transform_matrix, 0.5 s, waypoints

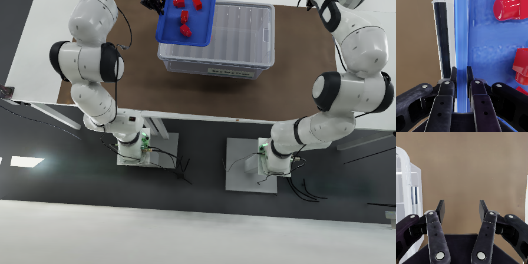R 605 -468 310, 29 1 -96, -2 -100 -2, 56. L 563 269 266, -2 -32 -95, -4 -95 32, 14. Camera -277 30 1180, 26 1 -97, 8 -100 1
right matrix: 0.957 -0.022 0.290 0.605 -0.027 -1.000 0.011 -0.468 0.290 -0.019 -0.957 0.310; gripper: 0.056
left matrix: 0.999 -0.044 -0.023 0.563 -0.049 -0.947 -0.318 0.269 -0.008 0.318 -0.948 0.266; gripper: 0.014

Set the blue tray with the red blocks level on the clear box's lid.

right matrix: 0.957 -0.023 0.290 0.605 -0.027 -1.000 0.011 -0.468 0.290 -0.018 -0.957 0.310; gripper: 0.055
left matrix: 1.000 -0.026 -0.008 0.561 -0.027 -0.954 -0.299 0.151 0.000 0.299 -0.954 0.249; gripper: 0.000
